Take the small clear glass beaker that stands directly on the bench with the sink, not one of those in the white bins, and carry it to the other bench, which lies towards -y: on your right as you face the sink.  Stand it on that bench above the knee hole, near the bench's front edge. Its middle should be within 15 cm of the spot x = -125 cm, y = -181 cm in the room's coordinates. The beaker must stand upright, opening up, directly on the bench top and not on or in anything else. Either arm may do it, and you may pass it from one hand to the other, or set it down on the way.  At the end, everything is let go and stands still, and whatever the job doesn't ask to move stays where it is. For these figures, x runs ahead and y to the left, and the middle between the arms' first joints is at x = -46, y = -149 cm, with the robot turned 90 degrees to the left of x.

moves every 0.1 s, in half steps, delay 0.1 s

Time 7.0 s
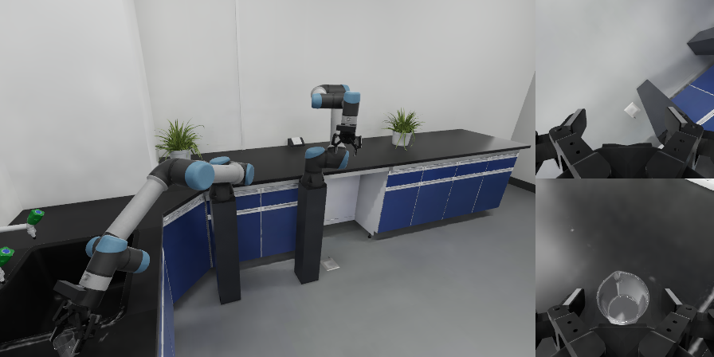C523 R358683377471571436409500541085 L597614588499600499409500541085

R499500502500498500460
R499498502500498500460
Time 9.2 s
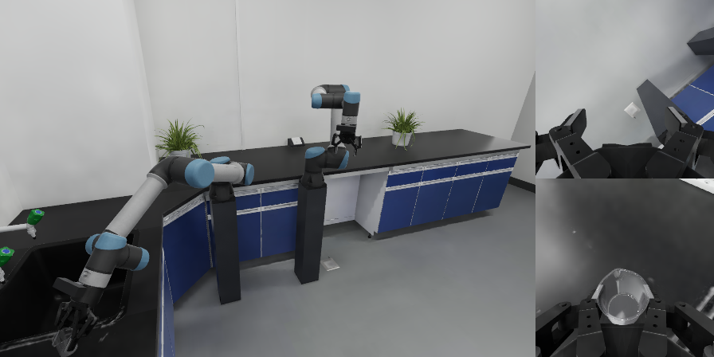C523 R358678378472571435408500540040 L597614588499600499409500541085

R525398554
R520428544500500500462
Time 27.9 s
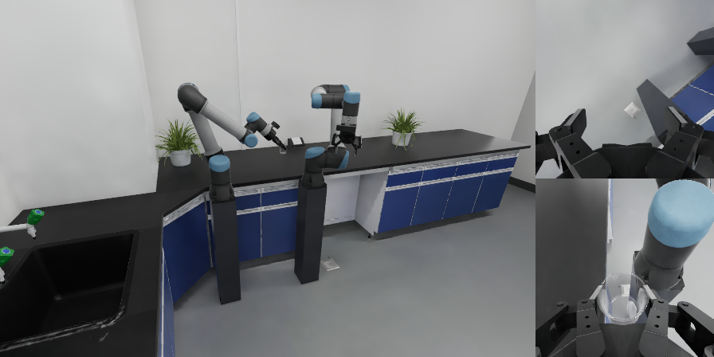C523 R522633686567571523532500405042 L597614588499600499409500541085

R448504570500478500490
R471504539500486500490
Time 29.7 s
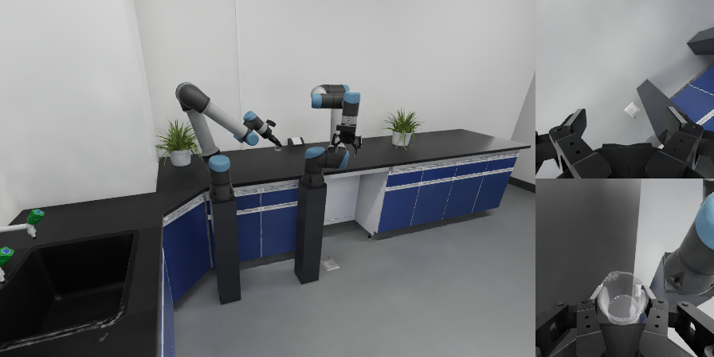C523 R519632697564571530542500409041 L597614588499600499409500541085

R631448569500498500490
R654444583
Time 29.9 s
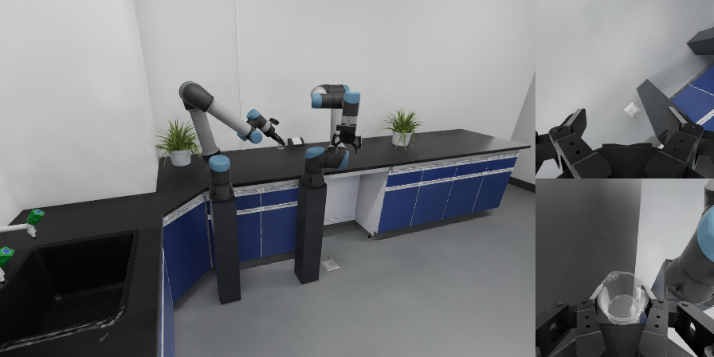C523 R526629700564571530542500409041 L597614588499600499409500541085

R673446595
R690450609500496500490
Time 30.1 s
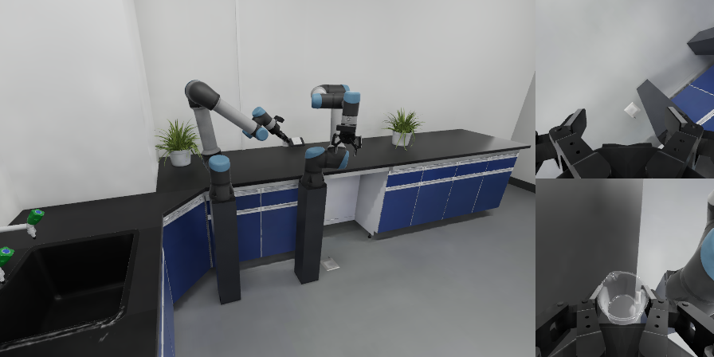C523 R535625705564571530542500409041 L597614588499600499409500541085

R705458620
R717468630
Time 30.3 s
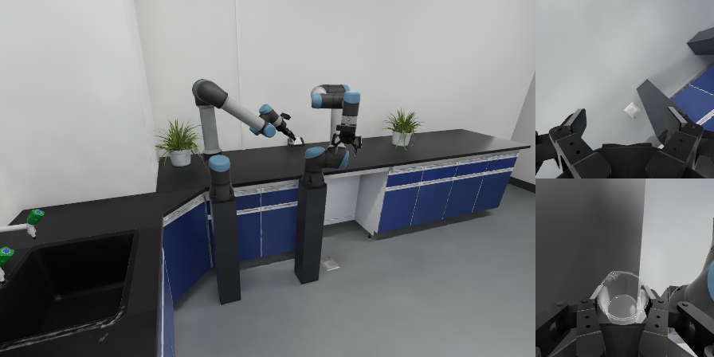C523 R544623710564571530543500410041 L597614588499600499409500541085

R727482638500496500490
R673490608
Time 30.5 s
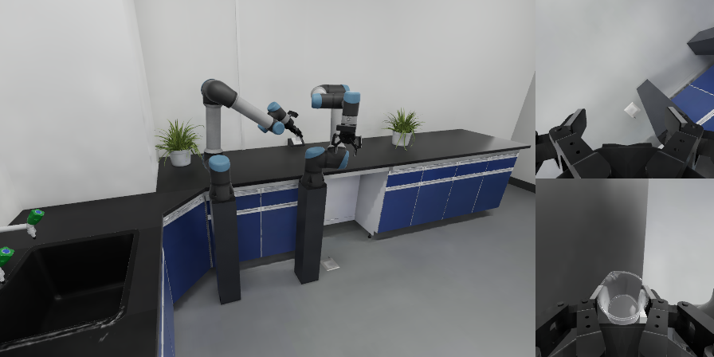C523 R560621720563571531544500410041 L597614588499600499409500541085

R677504611
R681518617500496500490
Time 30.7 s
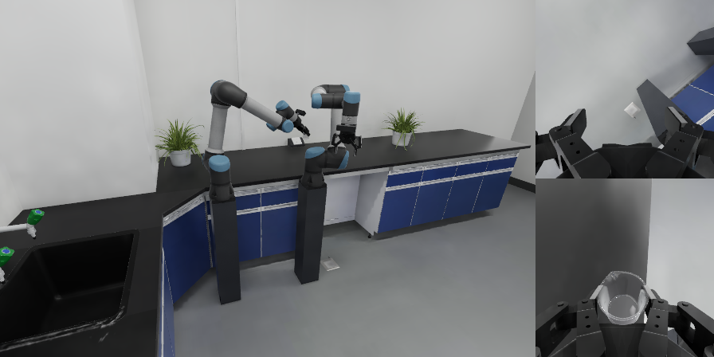C523 R571620727563571532544500410041 L597614588499600499409500541085

R696534630
R707552642500496500490
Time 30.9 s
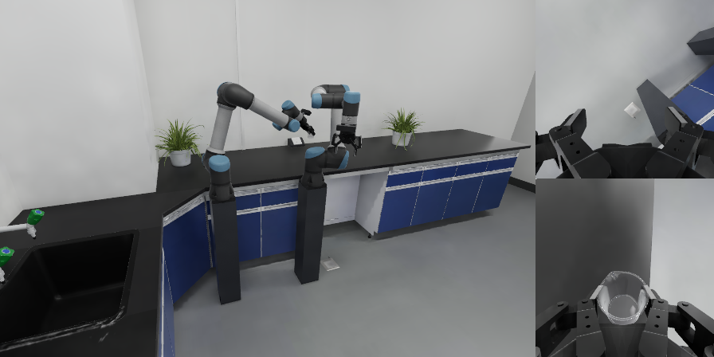C523 R582622733563571532545500411041 L597614588499600499409500541085

R660546612
R657560613500496500490
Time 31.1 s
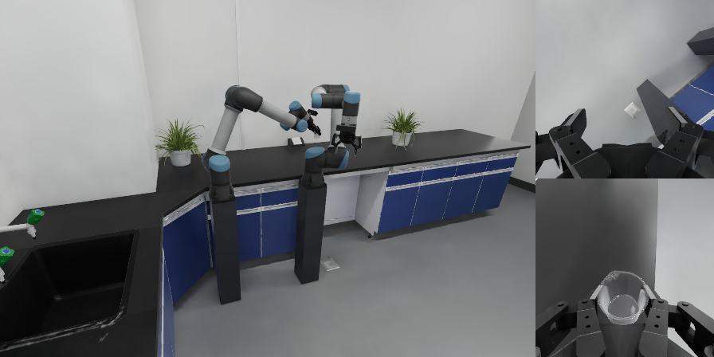C523 R594625742563571533546500411041 L597614588499600499409500541085

R653574614
R657592621500496500490
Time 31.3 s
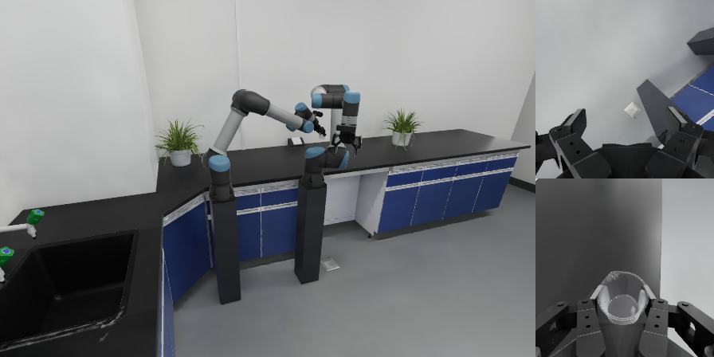C523 R603628748562571533547500411041 L597614588499600499409500541085

R657610626
R649624625500494500490
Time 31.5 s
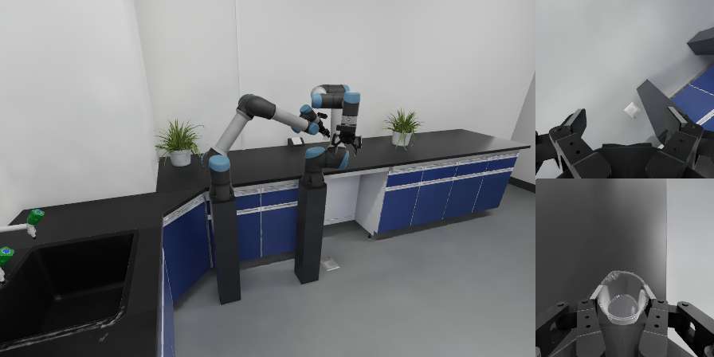C523 R613634755562571534547500412041 L597614588499600499409500541085

R634634618
R617640609
